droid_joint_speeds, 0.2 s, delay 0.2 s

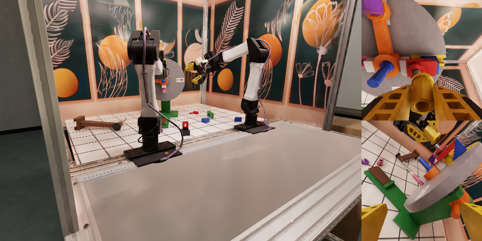R joints 5 83 66 -23 -64 -78, 345 -136 278, 29 91 -28, 77 -4 64, 92. L joints -36 74 42 35 -2 -92, 351 60 313, 83 -55 6, -3 5 100, 24. Camera -667 608 328, 80 -54 -26, -55 -83 0

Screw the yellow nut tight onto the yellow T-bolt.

[0.00, 0.00, 0.00, 0.00, 0.00, 0.00, 0.00, -0.01, 0.00, -0.02, 0.01, -0.01, 0.00, 0.87]
